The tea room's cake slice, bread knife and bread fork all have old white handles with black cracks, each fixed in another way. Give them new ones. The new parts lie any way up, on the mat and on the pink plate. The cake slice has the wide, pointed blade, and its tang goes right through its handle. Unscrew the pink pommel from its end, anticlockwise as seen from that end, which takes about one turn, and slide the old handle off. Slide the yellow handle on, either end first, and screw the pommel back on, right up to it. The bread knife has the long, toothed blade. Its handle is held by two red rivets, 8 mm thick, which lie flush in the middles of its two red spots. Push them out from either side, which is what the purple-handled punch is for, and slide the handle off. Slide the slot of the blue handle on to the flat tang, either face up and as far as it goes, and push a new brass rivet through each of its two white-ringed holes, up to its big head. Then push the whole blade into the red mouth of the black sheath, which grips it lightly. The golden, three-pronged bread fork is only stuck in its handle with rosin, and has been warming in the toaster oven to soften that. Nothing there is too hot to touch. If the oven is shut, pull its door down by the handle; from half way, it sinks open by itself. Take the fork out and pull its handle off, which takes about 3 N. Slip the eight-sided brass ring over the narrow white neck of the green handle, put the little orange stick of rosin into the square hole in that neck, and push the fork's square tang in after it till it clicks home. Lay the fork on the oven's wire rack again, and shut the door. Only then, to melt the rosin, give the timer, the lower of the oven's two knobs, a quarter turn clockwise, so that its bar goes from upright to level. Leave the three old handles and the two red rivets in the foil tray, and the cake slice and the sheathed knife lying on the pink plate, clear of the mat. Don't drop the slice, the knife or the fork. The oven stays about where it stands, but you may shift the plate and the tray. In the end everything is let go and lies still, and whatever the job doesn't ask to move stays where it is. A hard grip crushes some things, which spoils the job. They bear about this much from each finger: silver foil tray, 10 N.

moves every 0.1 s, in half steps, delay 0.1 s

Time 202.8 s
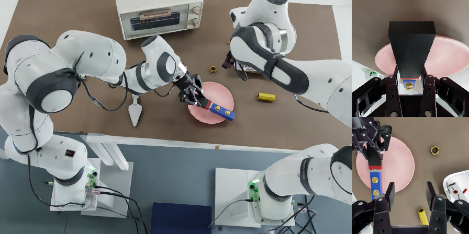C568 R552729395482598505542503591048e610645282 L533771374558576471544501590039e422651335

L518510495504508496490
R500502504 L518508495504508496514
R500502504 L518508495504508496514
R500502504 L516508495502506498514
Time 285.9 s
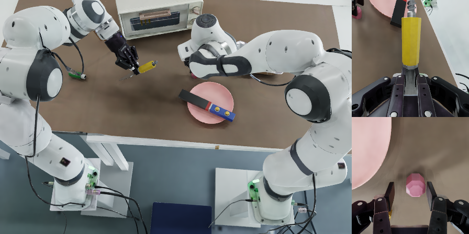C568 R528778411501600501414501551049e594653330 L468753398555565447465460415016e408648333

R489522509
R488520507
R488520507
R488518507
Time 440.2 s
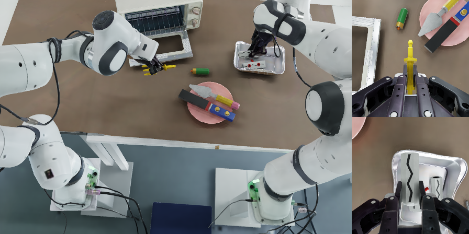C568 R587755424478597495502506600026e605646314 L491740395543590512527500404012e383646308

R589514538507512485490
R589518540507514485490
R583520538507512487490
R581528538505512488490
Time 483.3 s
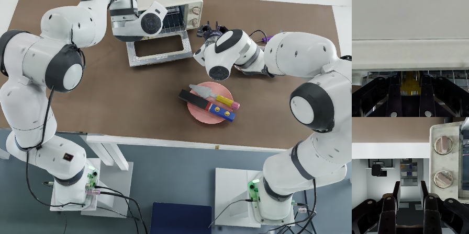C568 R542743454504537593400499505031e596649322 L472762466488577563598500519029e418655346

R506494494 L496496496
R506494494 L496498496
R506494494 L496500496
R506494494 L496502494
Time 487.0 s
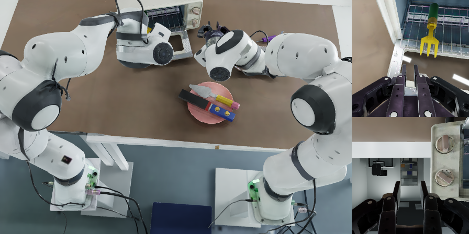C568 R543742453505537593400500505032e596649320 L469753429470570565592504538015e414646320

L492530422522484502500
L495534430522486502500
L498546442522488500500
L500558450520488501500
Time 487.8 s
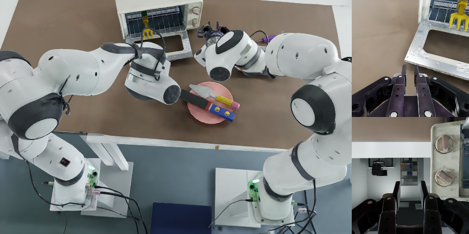C568 R543742453505537593400500505032e596649320 L463766411457560568586503552015e417646319

L522554521508500497500
L526546524508500495500
L526536528508502495500
L526532528506502496500
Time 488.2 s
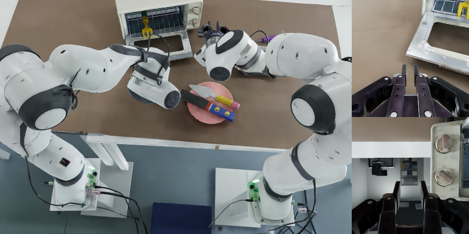C568 R543742453505537593400499505032e596649320 L463773411456559568585503553015e420648325

L524530528506502496500
L524528526506502496500
L522528526506502494500
L524526524506502494500
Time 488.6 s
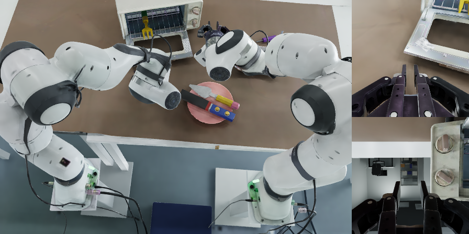C568 R543742453505537593400499505032e596649320 L463776412455559568585504553015e422649328

L524524522506502494500
L524522522506502494500
L524518522506502496500
L524514522506502496500
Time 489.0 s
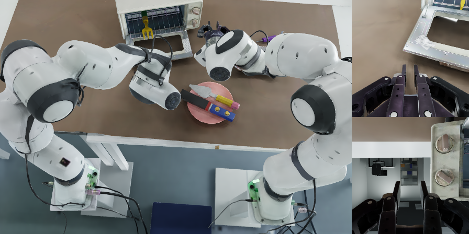C568 R543742453505537593400499505032e596649320 L463777412455559567585504553015e423649329

L524512520506502496500
L524512520506502494500
L522512521506504494500
L519512517504502496500
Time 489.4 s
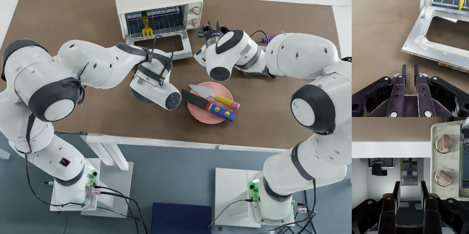C568 R543742453505537593400499505032e596649320 L464777414456558569585502553015e423650330

L515512509
L512508503
L508502499
L504498498
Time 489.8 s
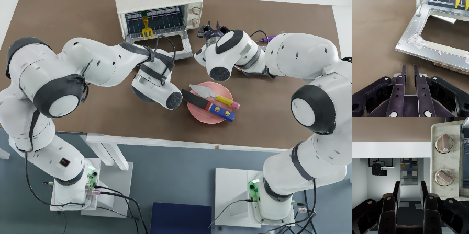C568 R543742453505537593400499505032e596649320 L466780415457558569585501553015e425651333

L500494498
L498494498
L496494498
L496494498
L496494498
L498494498
L498494498
L498494498
L496496498
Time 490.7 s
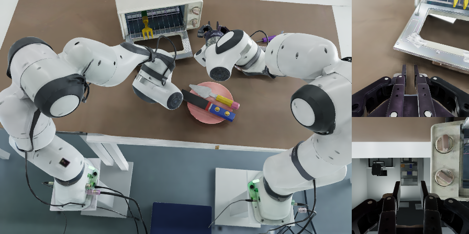C568 R543742453505537593400499505032e596649320 L466779415457558569585500552015e425651333

L496498498
L496500496
L496502496
L498502498
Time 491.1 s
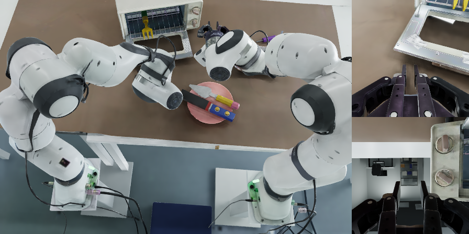C568 R543742453505537593400499505032e596649320 L466779415457558569585500552015e425651332

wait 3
L498500502
L498500504
L497500512
L495500518
L494498527
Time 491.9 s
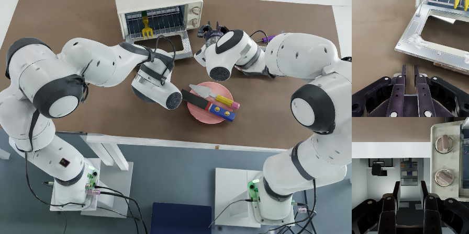C568 R543742453505537593400499505032e596649320 L465779416457558569585500552015e424651332

L494496534
L497492536
L499486536
L500476532
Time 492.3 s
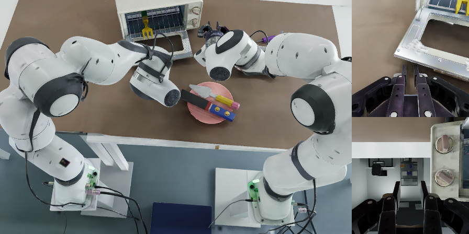C568 R543742453505537593400499505032e596649320 L464778419457558569585500553015e424651332

L500464528
L498446530
L496434532
L495424536
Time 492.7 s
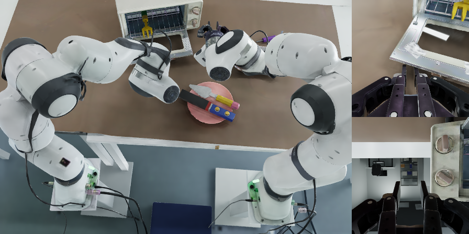C568 R543742453505537593400499505032e596649320 L464774422458558570586500551015e422650331

L493422539
L491424543
L489428545
L487432547
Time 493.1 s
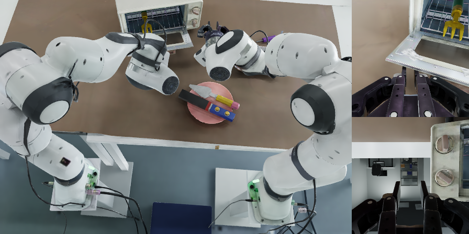C568 R543742453505537593400499505032e596649320 L463763427459557571586499551015e419648326

L487436549
L488440553
L488444555
L486450561
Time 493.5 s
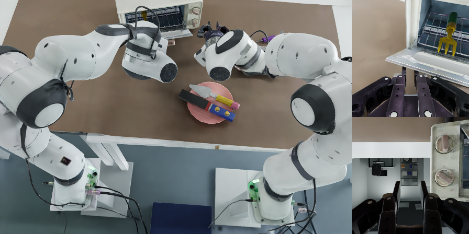C568 R543742453505537593400499505032e596649320 L462753434458556571586499551015e416647324

L486454563
L487462567
L487470569494498500500
L489480567494498500500
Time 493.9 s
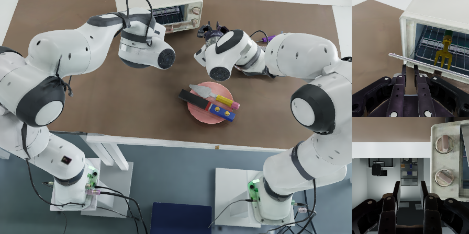C568 R543742453505537593400499505032e596649320 L459745443458556572586499551015e415646324

L493490567494498500500
R494504502 L496500562494498500500
R490510505 L498508560494498500500
R471526512 L502516556492498501500
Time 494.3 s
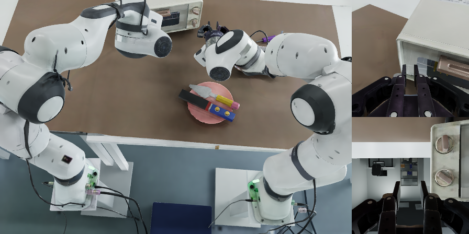C568 R543742453504537593400499505032e596649321 L457741450458556572586498551015e414647326

R455544519 L502518552494498500500
R440558526 L505518542494500500500
R430570533 L504518534
R440558530 L506516526
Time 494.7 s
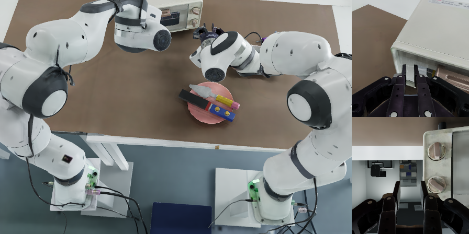C568 R536749454504538593400499504032e594652327 L456741454458557571586498552015e415647328

R442556532 L506514522
R444552532 L505514520
R454538527 L507514514
R463528521 L506516506
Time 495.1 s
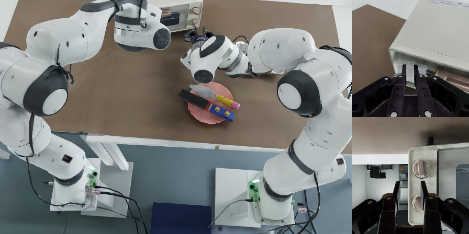C568 R528757458504538592400499505032e591657336 L456741455458557571586499551015e415648329

R477512516 L507510481
R489500511 L505504460
R495492508 L488488439
R496490504 L466474420
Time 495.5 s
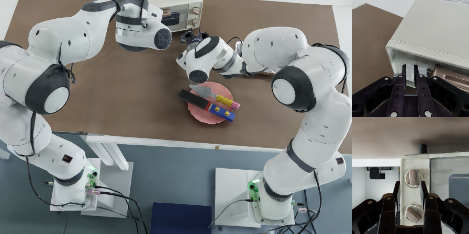C568 R526760459504539592400499505032e589660339 L458743454459558571586500550015e415647328

R496490504 L440456414
R498494502 L422444415
L420444424
L411446432
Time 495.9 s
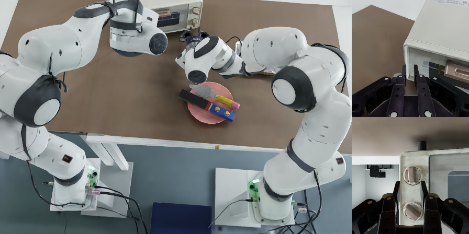C568 R525759459504537593400499505032e589660339 L451737446458557571586500551015e411645319

L409450436
R502502502 L409454438
L409454438
L411454438
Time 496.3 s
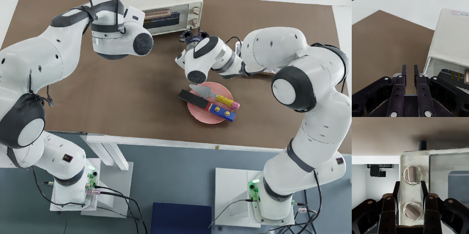C568 R525759459505537593400500505032e589660339 L439729440458557571586500551015e404644306

L415456440
L436468448
L444472452
L453480457
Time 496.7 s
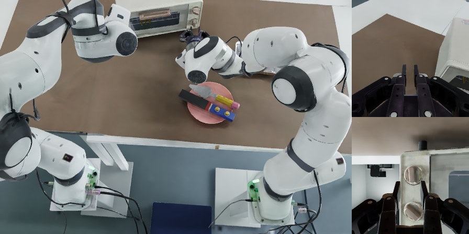C568 R526759460505537593400500505032e589660339 L429723436458557571586500551015e399645295

L457484461
L459486465
L466488466
L470490468
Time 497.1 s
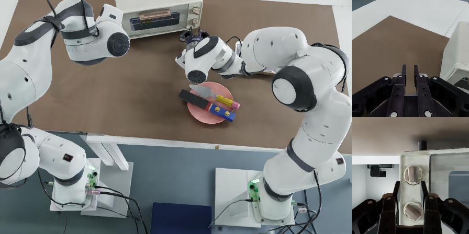C568 R525759460505537593400500505032e589660339 L424720433458557571586501551015e396646290

L476492472
L476494474
L476494474
L474494474
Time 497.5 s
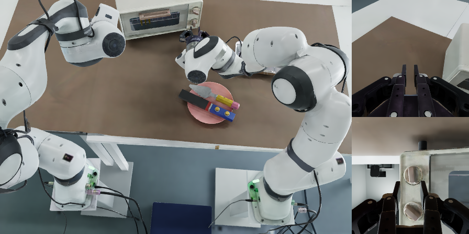C568 R525759460505537593400500505032e589660339 L422718432458557571586501551015e395647287

L478496476
L482498477
L488500479
L490502479
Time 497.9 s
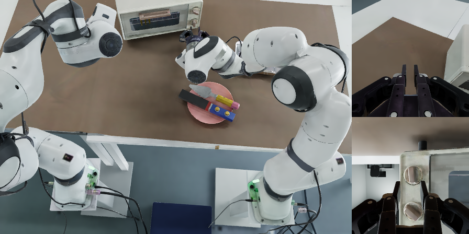C568 R525759460505537593400500505032e589660339 L420718431458557570586500551015e394647285

L491500483
L493500488
L497498492
L500500498
